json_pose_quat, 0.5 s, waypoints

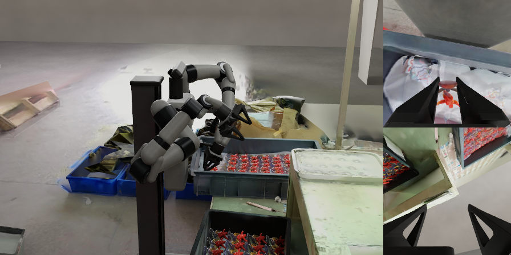R 324 -253 370, 78 1 -62, 30 87 39, 89. L 161 1 86, -45 -10 -89, -20 98 -1, 35. Base. Camera 286 -1860 963, -10 93 -34, 99 10 0
{"right": {"position": [0.324, -0.253, 0.370], "rotation": [0.420, 0.224, 0.872, 0.114], "gripper": 0.089}, "left": {"position": [0.161, 0.001, 0.086], "rotation": [0.235, 0.097, -0.967, 0.026], "gripper": 0.035}, "base": [0.000, 0.000, 0.000]}

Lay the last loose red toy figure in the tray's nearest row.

{"left": {"position": [0.215, 0.034, 0.086], "rotation": [0.229, 0.038, -0.973, 0.012], "gripper": 0.029}, "base": [0.000, 0.000, -0.001]}
